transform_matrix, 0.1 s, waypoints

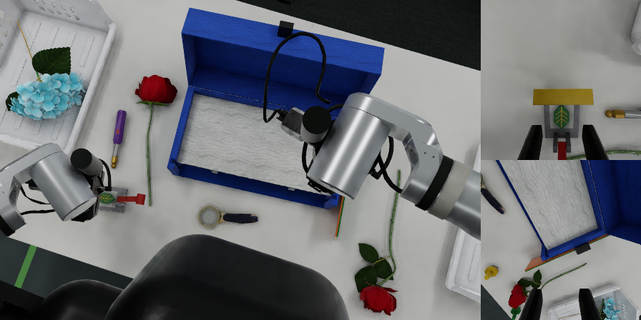R 365 -122 277, 13 -6 -99, 95 -28 14, 38. L 184 339 80, -2 11 -99, 98 18 1, 42. Camera 168 -9 1071, 19 6 -98, 30 -95 0
right matrix: 0.284 0.949 0.134 0.365 0.959 -0.279 -0.055 -0.122 -0.015 0.144 -0.989 0.277; gripper: 0.038
left matrix: -0.178 0.984 -0.015 0.184 0.977 0.179 0.113 0.339 0.114 0.005 -0.993 0.080; gripper: 0.042

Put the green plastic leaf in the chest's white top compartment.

right matrix: 0.284 0.949 0.136 0.365 0.959 -0.279 -0.052 -0.122 -0.011 0.145 -0.989 0.277
left matrix: -0.170 0.985 -0.022 0.184 0.977 0.171 0.130 0.333 0.132 0.000 -0.991 0.078
